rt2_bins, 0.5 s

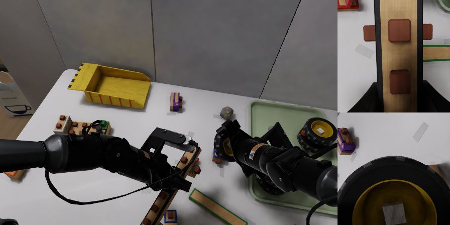R 353 -89 126, 59 39 -71, -35 -67 -66, 90. L 222 29 130, 24 -52 -82, -36 -83 43, 31. Camera -20 -9 693, 61 14 -78, 22 -97 0

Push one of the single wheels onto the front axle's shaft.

0 77 134 142 169 114 136 131 128 128 128 128 128 128 255
